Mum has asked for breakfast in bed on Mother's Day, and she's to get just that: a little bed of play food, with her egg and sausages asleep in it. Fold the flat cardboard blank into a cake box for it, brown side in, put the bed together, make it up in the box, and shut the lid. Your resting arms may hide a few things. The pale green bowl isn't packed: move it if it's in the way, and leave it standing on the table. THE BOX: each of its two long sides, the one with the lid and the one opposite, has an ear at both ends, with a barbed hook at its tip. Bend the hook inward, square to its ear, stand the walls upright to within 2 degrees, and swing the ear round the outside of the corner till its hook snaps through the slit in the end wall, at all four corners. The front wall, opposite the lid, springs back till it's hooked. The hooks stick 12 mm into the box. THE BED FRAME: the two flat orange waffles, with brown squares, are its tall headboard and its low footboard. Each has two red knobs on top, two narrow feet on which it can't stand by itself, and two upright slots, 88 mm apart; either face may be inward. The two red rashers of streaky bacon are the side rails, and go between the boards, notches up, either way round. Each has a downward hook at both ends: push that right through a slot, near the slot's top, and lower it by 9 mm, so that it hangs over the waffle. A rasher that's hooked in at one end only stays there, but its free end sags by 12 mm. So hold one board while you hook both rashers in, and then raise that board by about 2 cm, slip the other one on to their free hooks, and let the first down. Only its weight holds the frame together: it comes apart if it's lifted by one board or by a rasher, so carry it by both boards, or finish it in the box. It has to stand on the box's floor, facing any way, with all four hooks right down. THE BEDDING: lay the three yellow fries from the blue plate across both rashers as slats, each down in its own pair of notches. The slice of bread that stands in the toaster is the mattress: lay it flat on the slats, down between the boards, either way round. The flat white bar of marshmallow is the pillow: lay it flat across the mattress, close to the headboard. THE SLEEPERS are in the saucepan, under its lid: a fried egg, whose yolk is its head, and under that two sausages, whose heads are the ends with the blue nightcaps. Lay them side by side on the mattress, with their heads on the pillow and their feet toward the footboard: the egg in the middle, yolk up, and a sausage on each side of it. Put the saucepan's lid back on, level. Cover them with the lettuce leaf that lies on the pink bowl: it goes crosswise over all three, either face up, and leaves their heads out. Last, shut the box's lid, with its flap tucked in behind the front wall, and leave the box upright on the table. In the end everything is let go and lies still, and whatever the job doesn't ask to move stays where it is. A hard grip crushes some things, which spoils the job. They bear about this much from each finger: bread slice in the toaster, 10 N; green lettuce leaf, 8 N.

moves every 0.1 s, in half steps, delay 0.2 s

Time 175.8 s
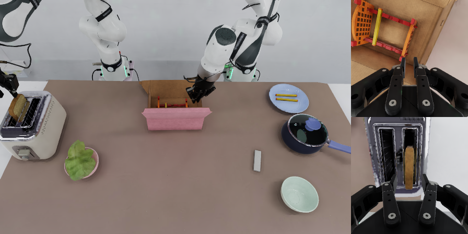C554 R345662388497600499400497496048e399591497 L530692409481598505591515539018e602591503

L596500532508478496508
L604502534510476496507
L590500532508480498500
L592500534508478498500
L594500536510478498500
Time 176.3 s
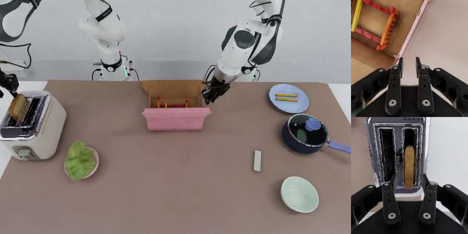C554 R345662388497600499400497496048e399591497 L544693409482598507587512549026e605590507

L600502536510476498500
L584500534508480500500
L586502536508478500500
L590502538508478498500
L598504540510476498500
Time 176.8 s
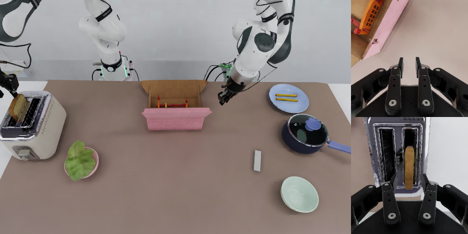C554 R345662388497600499400497496048e399591497 L561694410482598510580509560026e608590511

L582502538508480498500
L586502538506480498500
L590502540506480498500
L600504542508478498500
L586502540506482496500
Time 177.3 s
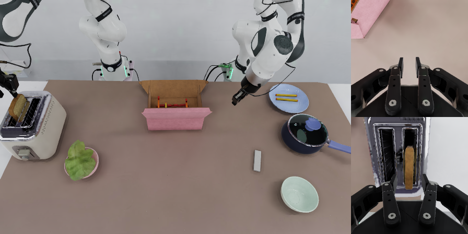C554 R345662388497600499400497496048e399591497 L575695411480597512571506570026e611590515

L588502542506482496500
L592504544506482494500
L600504546508480494500
L586504544506482496500
L586504546506482496500
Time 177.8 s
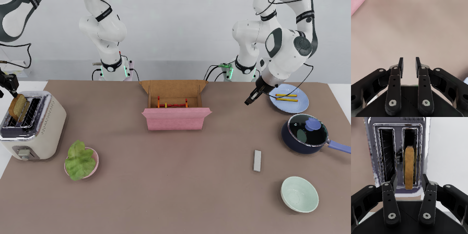C554 R345662388497600499400497496048e399591497 L591697413478597513562504578026e612590518

L588506548506482496500
L596506550506480496500
L580504548506484496500
L580504550506482496500
L580506552506482496500
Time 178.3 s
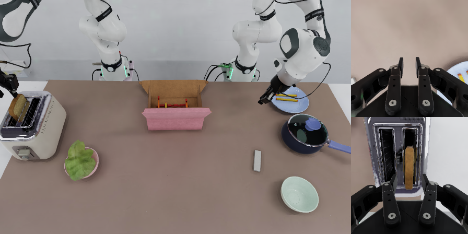C554 R345662388497600499400497496048e399591497 L607698416477596513552501586026e614590520

L590508556506480496500
L574506552506484496500
L574508556504482498500
L574510558504482498500
L582514562504480496500
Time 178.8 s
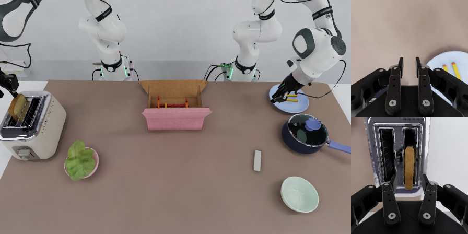C554 R345662388497600499400497496048e399591497 L620700420476596512542499591026e615590521

L566510556502482496500
L566514558502482498500
L566518560500480496500
L572524562498478496500
L560522556498482496500
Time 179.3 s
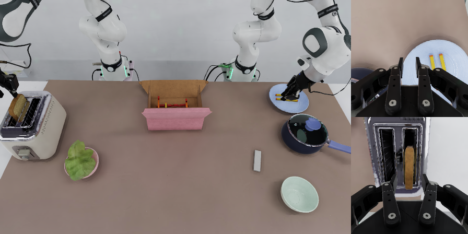C554 R345662388497600499400497496048e399591497 L636702426474596511529497596026e615590523

L546526552496482496500
L534528546496484496500
L528528544496486496500
L522526540496488496500
L518522538496490496500
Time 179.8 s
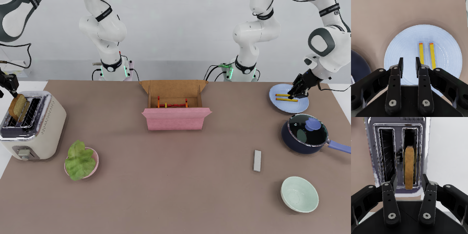C554 R345662388497600499400497496048e399591497 L646706431474596507518498598026e616591525

L514518534496492496500
L510514532498494496500
L508512530498494496500
L508512530498494496500
L508512530498494496500
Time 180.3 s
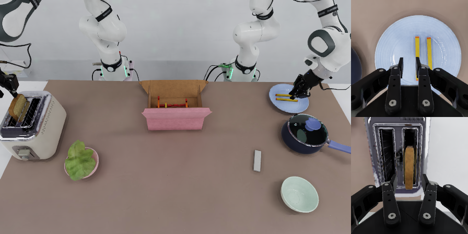C554 R345662388497600499400497496048e399591497 L650710434474596504512499599026e616591525

L506510528498494496500
L502508526
L498504522
L496502522
L494502520
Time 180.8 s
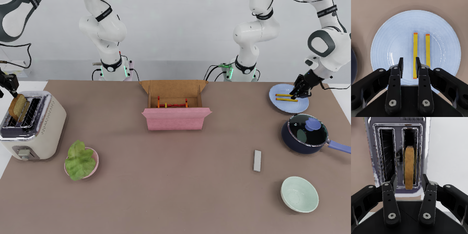C554 R345662388497600499400497496048e399591497 L652712436474596503509500600026e616591526

L494502520
L494500518
L492498512
L494498506
L496498500
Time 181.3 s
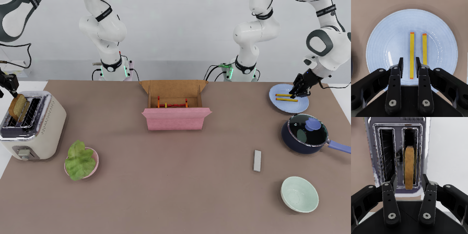C554 R345662388497600499400497496048e399591497 L652712438475597503508499600026e616591528

hold
L500502496
L502504496
L504504496
L504504498
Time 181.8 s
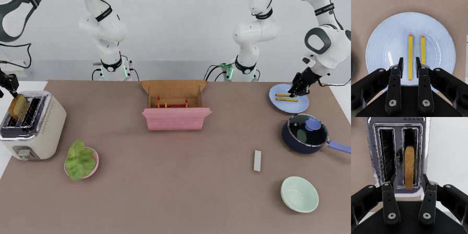C554 R345662388497600499400497496048e399591497 L651712439475597501508501600026e615592531

L504504498
L504502498
L504502498
L504502498
L504502498
L504502498
L504500496
L504498496
L504498496
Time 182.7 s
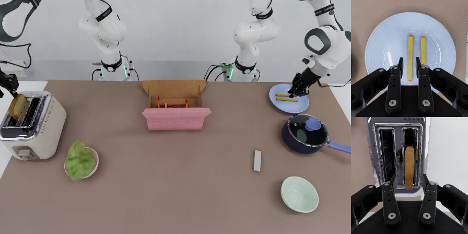C554 R345662388497600499400497496048e399591497 L651712439475597502508500600026e616592530

L502498498
hold
hold
hold
hold
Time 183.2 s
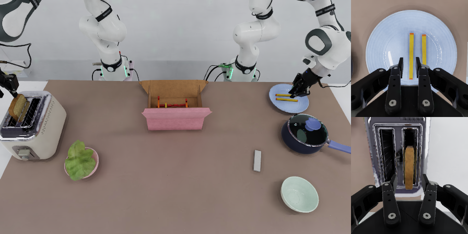C554 R345662388497600499400497496048e399591497 L652712438476597502508500600026e616591528

L498526504500504500500
L498552506
L498562506
L496566508
L494548506
L494528504
L492512502496504504500
L490504502494502504500
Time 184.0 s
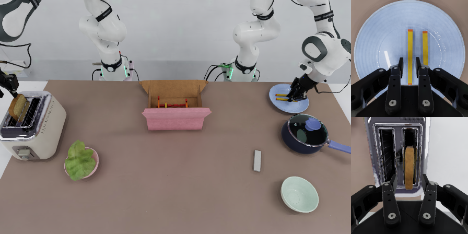C554 R345662388497600499400497496048e399591497 L653721439477597505509497600026e618591523

L492502500494502504500
L490502500494502504500
L490502500494500504500
L490502500494500504500
L492500500496500502474
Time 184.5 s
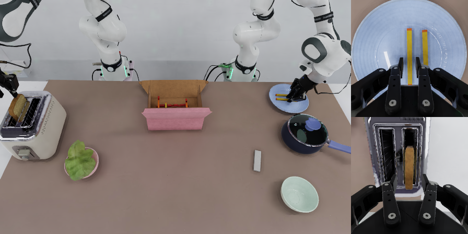C554 R345662388497600499400497496048e399591497 L653722439476597504511498599026e618590522

L494498500498500502474
L494496500498500500476
L496494500498500500491
L498494500498500500492
L498496500500500500492
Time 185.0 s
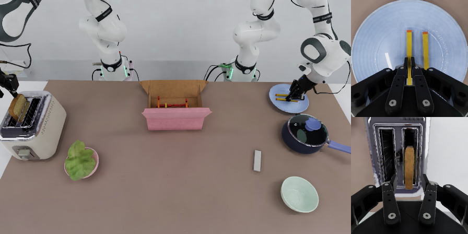C554 R345662388497600499400497496048e399591497 L652722439476597503511500599008e618590522

L500496502500500500492
L500498502
hold
hold
hold
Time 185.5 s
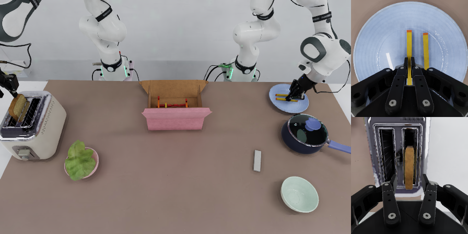C554 R345662388497600499400497496048e399591497 L651722439475597502511501599008e618591524

L500472502
L500442502
L478414490506510500492
L460394476510522500492
L442406466514528498492
L432430460514530494492
L430452460514528492492
L450474470514520494492
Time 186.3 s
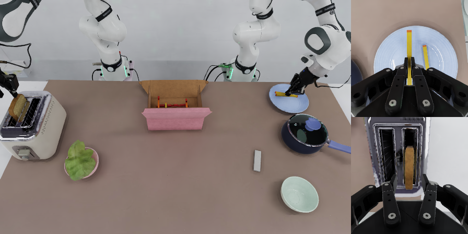C554 R345662388497600499400497496048e399591497 L642706435473596507524500597008e616592530

L448478472512520494492
L442482472512520496492
L430480466512522496492
L442484470510516496492
L436488468510516496492
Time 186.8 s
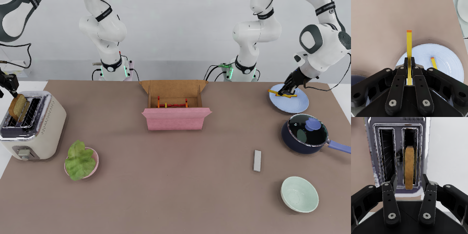C554 R345662388497600499400497496048e399591497 L629701431476596514539497592008e616591529

L430490468510516498492
L418490466510520498492
L434492468510514498492
L430494468510516496492
L426494468510516496492
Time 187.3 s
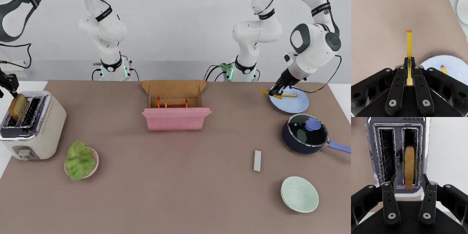C554 R345662388497600499400497496048e399591497 L615698427479596517551496586008e616591527

L414492468510520496492
L430496472510514496492
L426496472510514496492
L422496472510516498492
L410494470510518498492
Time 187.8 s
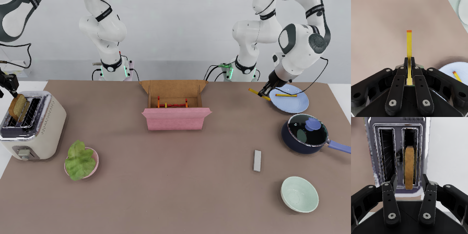C554 R345662388497600499400497496048e399591497 L602697424482596520561495579008e615590524

L426496474508516498492
L422498474508516496492
L418498474508516498492
L406496474508518498492
L422498476508514498492
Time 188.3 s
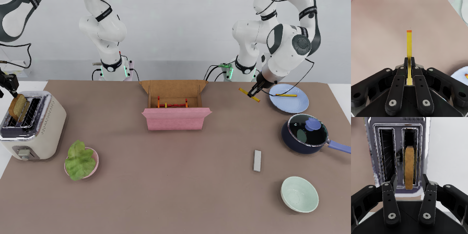C554 R345662388497600499400497496048e399591497 L590695422484596522569495572008e614590520

L418500476508516496492
L414500476508518496492
L402498476508520498492
L418502478508516498492
L416502480508516498492
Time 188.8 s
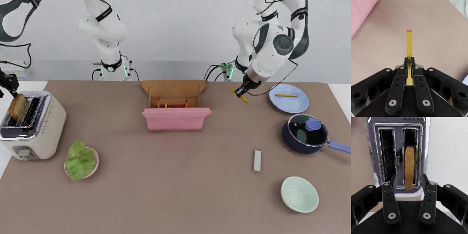C554 R345662388497600499400497496048e399591497 L576693420487596523577495563008e612590515

L412502480508516498492
L400500480506520498492
L416502482506516498492
L412504482506516500492
L408506482508518500492
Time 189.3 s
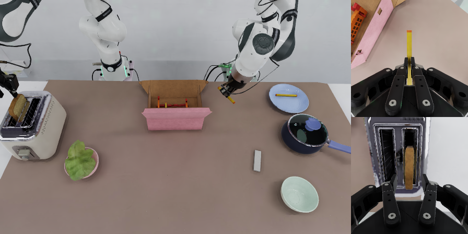C554 R345662388497600499400497496048e399591497 L559691418491597524585495552008e608590509

L398504482506520500492
L414506484508516500492
L410508486508518500492
L406508486506520500492
L396508484506522500492
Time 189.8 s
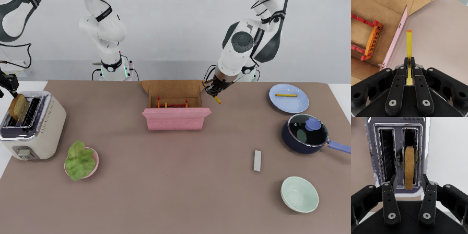C554 R345662388497600499400497496048e399591497 L545689416493597524590496543008e604591503

L412510486506520500492
L410512486506520500492
L410512484506522500492
L400510484504526500492
L418512486506522498492
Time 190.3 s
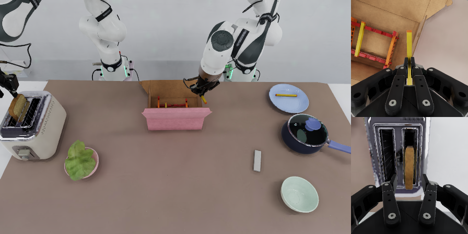C554 R345662388497600499400497496048e399591497 L531688416493597523594498534008e600592498

L414514486504524498492
L412516482502526498492
L404518482502528498492
L422518482502524496492
L426540482502526496492
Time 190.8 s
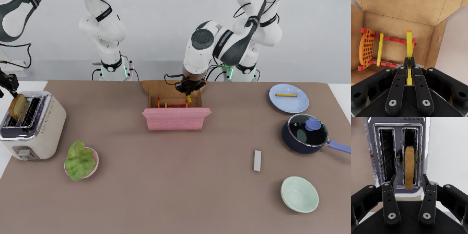C554 R345662388497600499400497496048e399591497 L514687416493597523598502520008e594595491

L428560480502528496492
L436566480502526496492
L452586480502520496492
L466596480502512496492
L480598480502508498492
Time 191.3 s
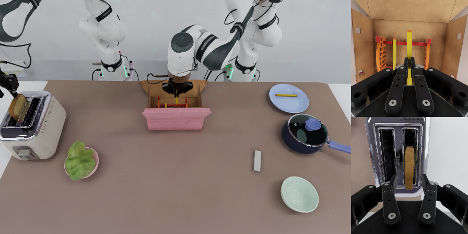C554 R345662388497600499400497496048e399591497 L503692416497597524600501506008e588599484

L486578482500506498492
L490570488
L494564492
L496562494
L496560496
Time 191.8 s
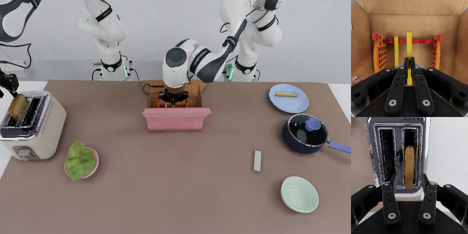C554 R345662388497600499400497496048e399591497 L501703414497597524600502505008e584602479

L494556496
L494552496
L494550496
L494550496
L494550496
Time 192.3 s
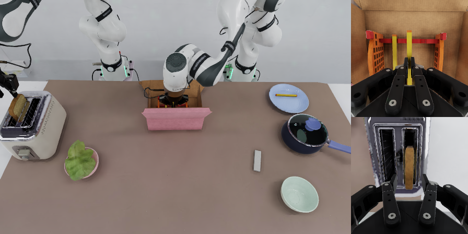C554 R345662388497600499400497496048e399591497 L502708414497597524600501505008e584603478

L494546496
L494540496
L494536496
L494532496
L494532496
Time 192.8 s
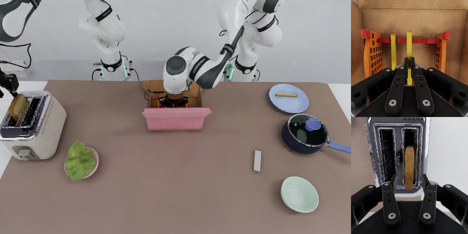C554 R345662388497600499400497496048e399591497 L502711414497597524600501505008e583604477

L494528498
L496520496
L498508496
L500498494
L500492494
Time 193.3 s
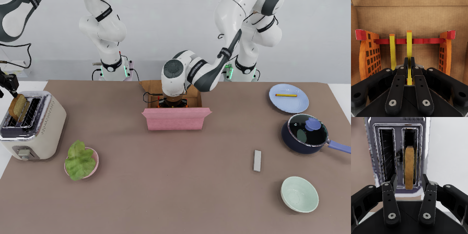C554 R345662388497600499400497496048e399591497 L501716414499597524600500503008e582605476

L498490496
L498492498
L498496502
L500498502
L502500504
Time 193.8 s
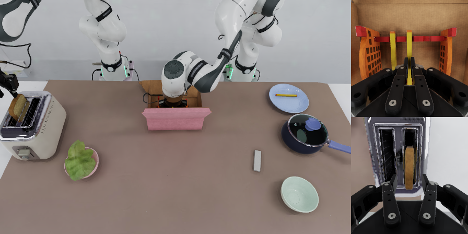C554 R345662388497600499400497496048e399591497 L501715413498597524600501503008e582605475

L504500502
L504500502
L504500502
L502500502
hold
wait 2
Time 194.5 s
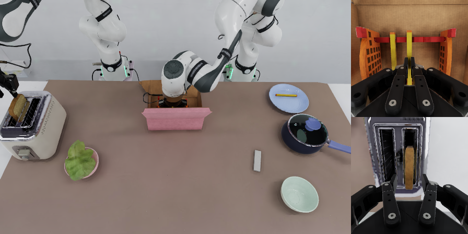C554 R345662388497600499400497496048e399591497 L501715413499597524600500503008e582605475

L502508498
L504516496
L502516496
L502514496
L502512496
L500508496
L500508496
L500506496
L498506496
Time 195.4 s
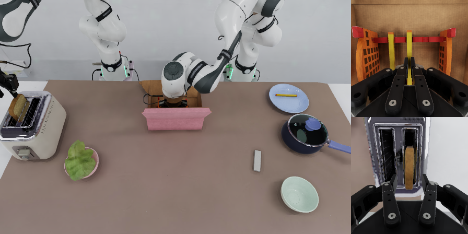C554 R345662388497600499400497496048e399591497 L501716413499597525600500503008e582606474

L498504496
L498504498500498500514
L500502498500500500510
L500500500500500500510
hold
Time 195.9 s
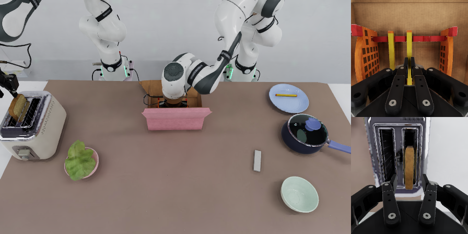C554 R345662388497600499400497496048e399591497 L501717413499597525600500503017e582606474

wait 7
L500468500
L500438500
L502392502
L506356506
L538354512504486498500
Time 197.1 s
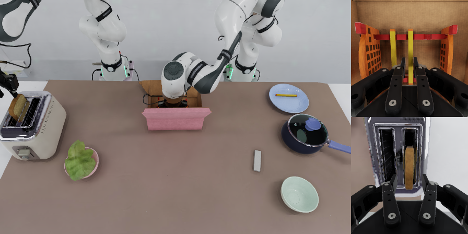C554 R345662388497600499400497496048e399591497 L500712412499597524600501503018e583605476

L572370516506472498500
L596416520508464496500
L606454524510464496500
L608482532510464496500
L582496536510472498500
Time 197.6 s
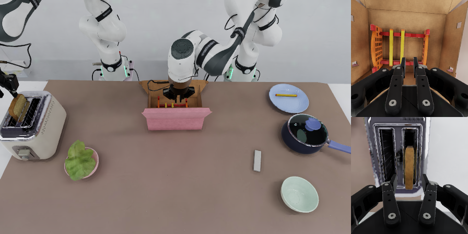C554 R345662388497600499400497496048e399591497 L509691410498597523599499511018e588600482

L580500538510472498500
L582500538508472498500
L592500536508470498500
L574498534506474500500
L576496536506472500500
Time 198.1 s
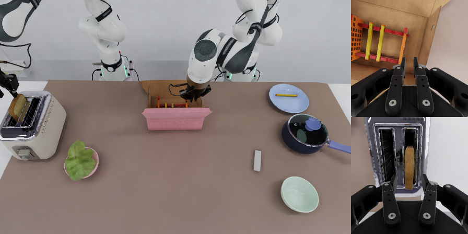C554 R345662388497600499400497496048e399591497 L527691410498596526596495527018e595595488

L580498536506472500500
L588500536506470500500
L570500534506474502500
L572500534504472502508
L576500536504472502508
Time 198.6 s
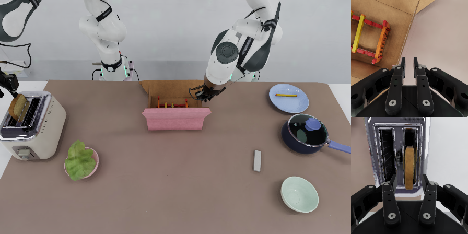C554 R345662388497600499400497496048e399591497 L543692412497596528592492539018e600593494

L584502536504470502508
L566502532504474504500
L568502534502472504500
L570502534502472504500
L580504534502470502500
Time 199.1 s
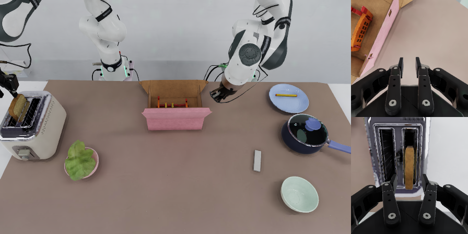C554 R345662388497600499400497496048e399591497 L558693414494595530586490550026e604591500

L562502532502474504500
L564502532500472504500
L568504534500472504500
L576506536500470502500
L560504532500474502500
